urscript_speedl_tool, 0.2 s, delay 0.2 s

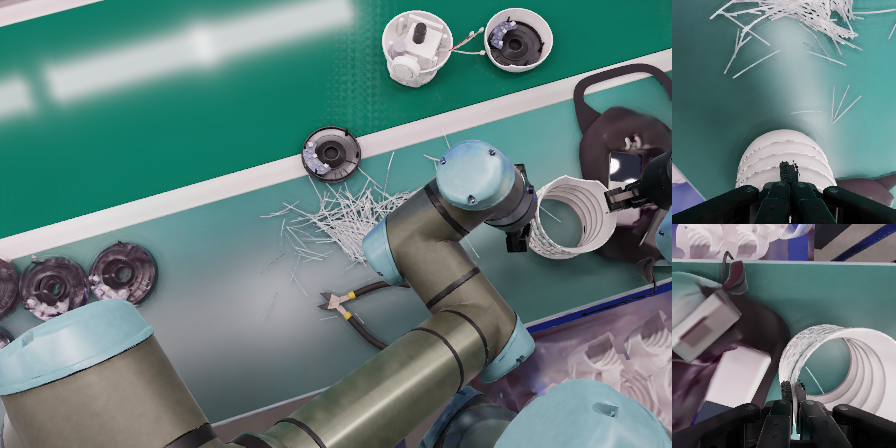R 416 885 287, -15 99 8, -95 -12 -28, 4. L 286 902 274, 46 88 13, 0 -14 99, 0. Camera 1000, 0 96 28, 100 0 0

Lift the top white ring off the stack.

speedl(in_tool([0.002, -0.005, -0.006, 0.00, 0.00, 0.00]), a=5) # right
rq_move(254) # right
speedl(in_tool([0.000, -0.002, -0.003, 0.00, 0.00, 0.00]), a=5) # left
rq_move(255) # left
